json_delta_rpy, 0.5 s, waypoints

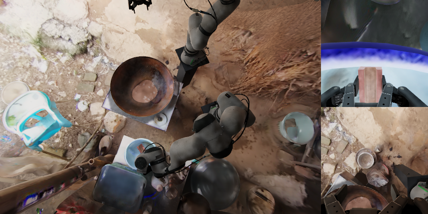R 306 -561 502, -1 0 -100, -99 10 1, 89. L 644 370 139, 0 0 -100, 97 24 0, 47. Camera 493 289 1413, -7 -19 -98, -93 36 0

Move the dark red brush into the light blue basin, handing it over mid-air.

{"right": {"position": {"x": 0.4, "y": -0.2, "z": -0.1}, "rotation": {"roll": -0.2, "pitch": -0.1, "yaw": 0.0}}, "left": {"position": {"x": 0.1, "y": 0.4, "z": 0.0}, "rotation": {"roll": 0.0, "pitch": 0.0, "yaw": -0.3}, "grip": 0.75}}
